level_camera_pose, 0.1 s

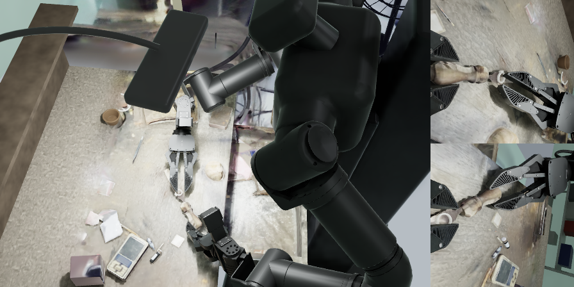R -99 1142 615, 0 46 -89, -99 -10 -5, 21. L -46 1151 508, -44 57 69, 84 0 54, 32. Camera 1174, 1 83 56, 100 -1 0
R475786404500546411401490495021 L488788377456557569584500554032

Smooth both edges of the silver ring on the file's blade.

R477786402501546411401491495000 L488788377456557569584500554000
